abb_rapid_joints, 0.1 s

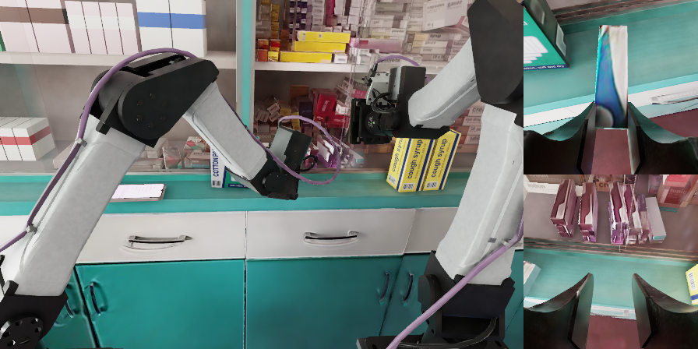R joints -6 92 51 24 -13 -4, 473 -286 155, 95 12 -28, 12 -99 -1, 40. L joints -50 129 77 24 -37 -15, 432 -97 29, 91 -16 -38, -19 -98 -4, 29. Camera -250 8 406, 89 -8 -44, -7 -100 3
T_ROB_R: MoveAbsJ [-6.1,91.9,50.5,24.4,-12.9,-3.5], vmax, fine, tool0;
T_ROB_R: g_MoveTo 39.7;
T_ROB_L: MoveAbsJ [-49.7,128.8,77.2,23.5,-36.5,-15.2], vmax, fine, tool0;
T_ROB_L: g_MoveTo 28.9;

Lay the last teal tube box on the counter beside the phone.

T_ROB_R: MoveAbsJ [-6.1,91.9,50.5,24.5,-12.9,-3.5], vmax, fine, tool0;
T_ROB_L: MoveAbsJ [-50.0,125.2,75.6,22.5,-37.5,-16.2], vmax, fine, tool0;
T_ROB_L: g_MoveTo 22.1;
